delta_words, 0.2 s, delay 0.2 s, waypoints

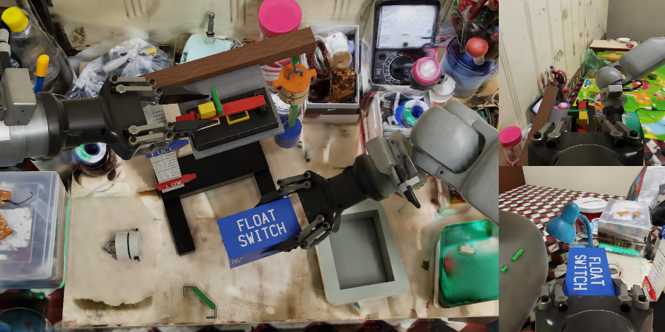R 16 953 265, -82 50 -27, -32 0 95, 61. L -54 714 345, 86 42 30, 33 0 -94, 32. Camera 1148, 0 93 36, 100 0 0

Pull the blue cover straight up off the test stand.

R left 13 down 49 away 1 tipaway 0 close 41 L left 1 down 1 tipaway 0 close 1
